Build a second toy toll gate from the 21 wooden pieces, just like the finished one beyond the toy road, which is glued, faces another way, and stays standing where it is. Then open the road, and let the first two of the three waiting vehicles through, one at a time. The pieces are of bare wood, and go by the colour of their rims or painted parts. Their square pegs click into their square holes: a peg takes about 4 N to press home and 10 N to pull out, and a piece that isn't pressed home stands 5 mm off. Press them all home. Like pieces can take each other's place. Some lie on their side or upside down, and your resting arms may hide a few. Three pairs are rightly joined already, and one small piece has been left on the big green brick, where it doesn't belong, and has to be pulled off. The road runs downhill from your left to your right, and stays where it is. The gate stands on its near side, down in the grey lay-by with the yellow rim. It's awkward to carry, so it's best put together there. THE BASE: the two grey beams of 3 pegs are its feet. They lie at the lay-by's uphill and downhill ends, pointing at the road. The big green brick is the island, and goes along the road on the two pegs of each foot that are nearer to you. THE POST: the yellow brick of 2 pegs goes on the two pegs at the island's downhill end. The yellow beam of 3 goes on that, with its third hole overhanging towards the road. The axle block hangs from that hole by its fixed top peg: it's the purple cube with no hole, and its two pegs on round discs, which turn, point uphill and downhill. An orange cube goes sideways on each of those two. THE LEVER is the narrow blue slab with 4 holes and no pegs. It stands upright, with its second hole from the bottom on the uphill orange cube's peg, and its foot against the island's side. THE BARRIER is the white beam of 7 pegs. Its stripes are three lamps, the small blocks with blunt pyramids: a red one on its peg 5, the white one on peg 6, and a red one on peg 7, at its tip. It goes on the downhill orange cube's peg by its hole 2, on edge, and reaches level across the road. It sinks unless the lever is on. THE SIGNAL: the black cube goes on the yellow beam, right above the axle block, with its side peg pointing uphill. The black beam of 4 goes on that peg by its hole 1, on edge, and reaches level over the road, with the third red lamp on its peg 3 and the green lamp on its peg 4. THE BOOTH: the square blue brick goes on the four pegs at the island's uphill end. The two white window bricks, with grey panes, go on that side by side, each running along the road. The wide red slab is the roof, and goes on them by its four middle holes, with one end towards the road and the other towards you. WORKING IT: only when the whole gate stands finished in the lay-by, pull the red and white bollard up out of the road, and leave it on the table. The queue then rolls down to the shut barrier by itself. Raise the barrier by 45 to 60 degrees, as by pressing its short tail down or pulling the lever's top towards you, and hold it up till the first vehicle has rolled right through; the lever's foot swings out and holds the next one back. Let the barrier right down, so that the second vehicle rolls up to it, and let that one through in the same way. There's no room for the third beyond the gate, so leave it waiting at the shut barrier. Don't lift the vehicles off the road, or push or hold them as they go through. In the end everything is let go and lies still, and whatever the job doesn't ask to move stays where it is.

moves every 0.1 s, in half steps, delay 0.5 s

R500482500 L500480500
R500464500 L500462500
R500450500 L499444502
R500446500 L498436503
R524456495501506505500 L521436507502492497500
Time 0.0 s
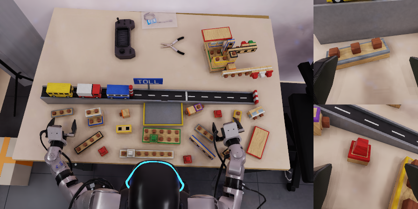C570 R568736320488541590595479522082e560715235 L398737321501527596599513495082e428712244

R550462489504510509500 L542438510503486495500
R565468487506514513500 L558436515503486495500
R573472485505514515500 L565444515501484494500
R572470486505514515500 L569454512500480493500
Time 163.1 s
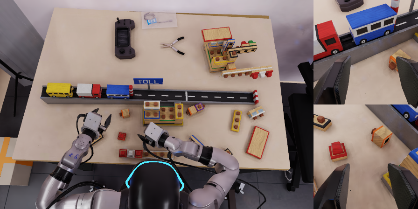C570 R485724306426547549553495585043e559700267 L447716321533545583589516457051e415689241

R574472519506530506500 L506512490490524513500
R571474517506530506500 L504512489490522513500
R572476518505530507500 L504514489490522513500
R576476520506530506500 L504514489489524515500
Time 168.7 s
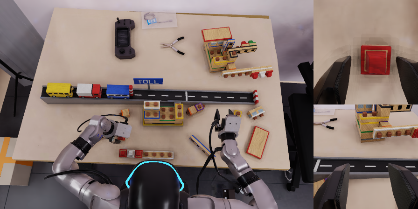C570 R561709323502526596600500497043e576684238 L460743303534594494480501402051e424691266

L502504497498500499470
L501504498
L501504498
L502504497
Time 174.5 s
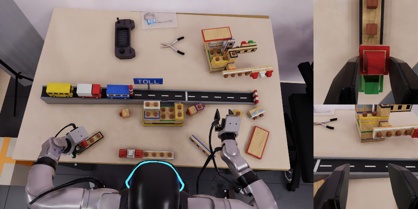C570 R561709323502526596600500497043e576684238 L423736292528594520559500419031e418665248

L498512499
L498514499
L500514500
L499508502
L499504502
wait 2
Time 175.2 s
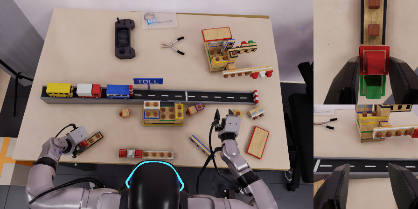C570 R561709323502526596600500497043e576684238 L422738292529594520560499420031e417667248

L499508497498498499490
L500512496497498498490
L499510495
L500510493
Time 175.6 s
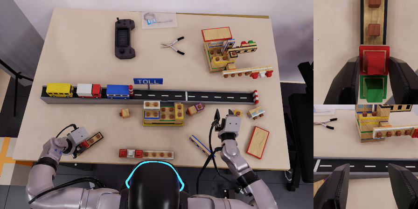C570 R561709323502526596600500497043e576684238 L423739292529594520560499420031e417668248

L499514490497498498490
L499514490
L499514490
L499514490
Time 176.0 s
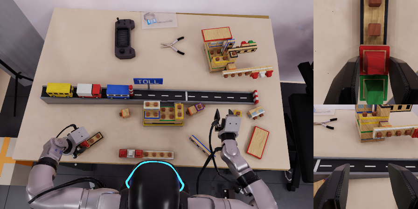C570 R561709323502526596600500497043e576684238 L422739292529594520560498420031e417669248

L499514490
L499514490
L499514490
L500514488
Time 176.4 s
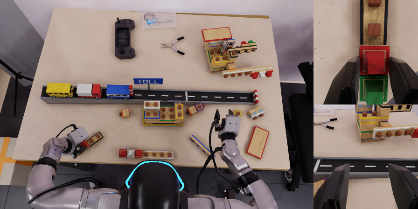C570 R561709323502526596600500497043e576684238 L422739292530593520560497420031e417669248

L499514490
L500506496498500499490
L502498501500500500490
L500498500500500500521
L500500500500500500521
L503500499501502498518
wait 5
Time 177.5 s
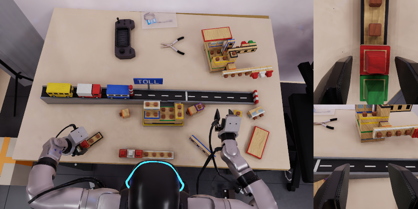C570 R561709323502526596600500497043e576684238 L422739293530593520560498420051e417669248

hold
hold
hold
R506464513515504497512 L495466504505494499500
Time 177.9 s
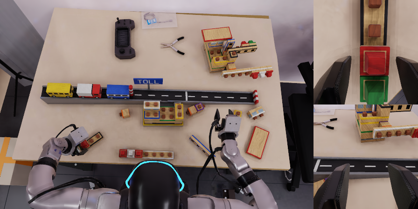C570 R561709323502526596600500497043e576684238 L422739293531593520560498420051e417669248

R515428527530510496512 L491434508510490494500
R522398531543514497507 L497424521519482488500
R527394525543516497500 L506432534527476481500
R530402515540516498500 L510456535527474481500
R529406510538516499500 L508470539528474484500
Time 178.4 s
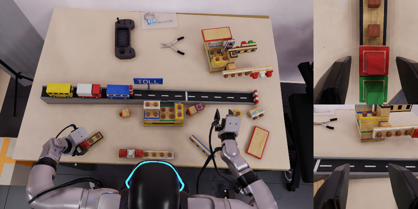C570 R562708323503525597600500497049e576684238 L422738292530593520560498420051e418667248

R522426506531512499500 L505484531521480487500
R525426501530512501500 L503482532521478487500
R530424496531516502500 L502480533523476488500
R525434496527514502500 L504482530520480489500
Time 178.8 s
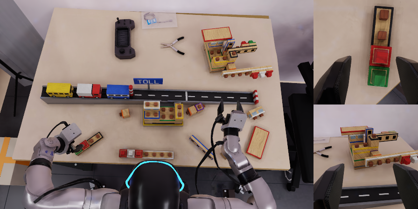C570 R566691328512501599599501488055e576686240 L421726297532588536569504428051e420659247

R528432491530516501500 L503482532522480490500
R534428485531518502500 L502480536523478488500
R529436486527514502500 L504484530520480489500
R532436481528516504500e497514505 L504484530521480487500
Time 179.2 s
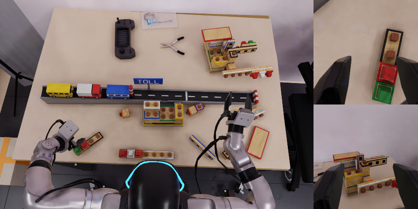C570 R570679328520484597598504480055e576686241 L422723302533579551578507438051e421658247

R539434476531518506500e496516507 L503482534524476486500
R531442478526516503500 L504484530520480489500
R534446473526518503500 L504484530521480487500
R540444467528520507500 L503482534524478486500
